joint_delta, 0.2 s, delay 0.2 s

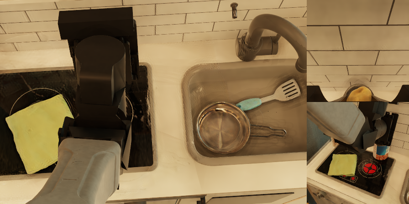R joints -8 111 53 32 -7 -4, 489 -49 104, 89 0 -45, 0 -100 0, 42. Camera 180 -101 811, 29 -2 -96, -7 -100 0

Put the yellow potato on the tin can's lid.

R501502498499502498532
